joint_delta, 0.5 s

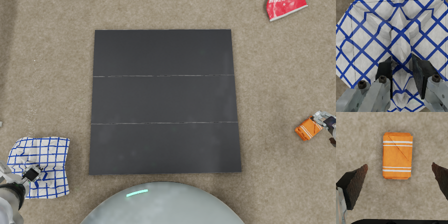R joints -76 38 14 85 111 -13 53, 302 -529 75, 16 -26 -95, -85 -53 0, 82. L joints 47 -26 46 -107 -115 -19 -56, 259 342 86, 26 22 -94, 65 -76 0, 23. Camera 287 -38 732, 17 -3 -99, -9 -100 2

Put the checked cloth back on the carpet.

R500500500500500500500501 L554516457581465517588477
